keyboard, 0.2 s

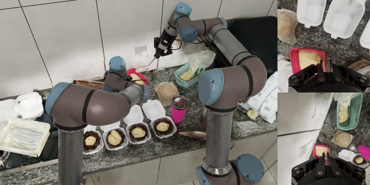R 104 967 1033, -35 94 -2, 59 20 -78, 10. L -91 1149 946, 3 96 29, -79 20 -58, 27. Camera 1214, 0 78 63, 100 0 0

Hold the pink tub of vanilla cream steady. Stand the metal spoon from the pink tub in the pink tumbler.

R> d12 r16 s26 k3 e10 l7 x10 L> a13 r33 s20 e1 x1
